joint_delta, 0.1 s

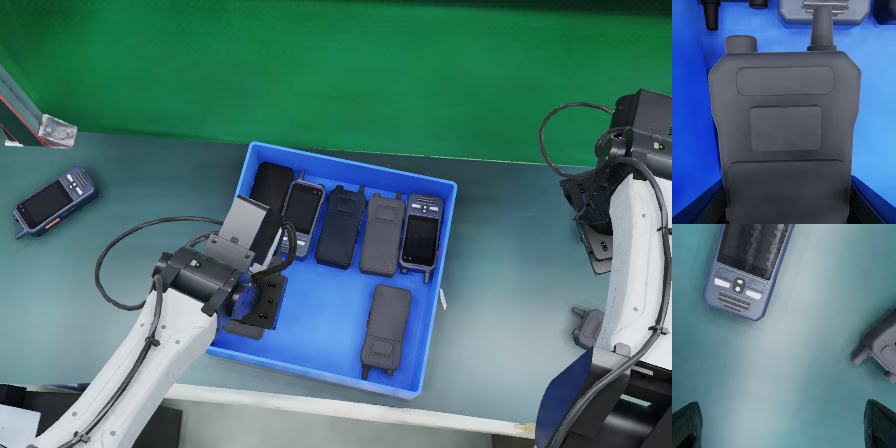R joints -15 114 103 -74 10 58, 380 -342 125, 3 -19 -98, -96 -29 2, 79. L joints -21 88 62 -53 -1 -10, 283 101 85, 18 -5 -98, -20 -98 1, 54. Camera 99 -20 949, 32 2 -95, 5 -100 0

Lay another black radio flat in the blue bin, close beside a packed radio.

R419648662473515615501 L500498492509490486484
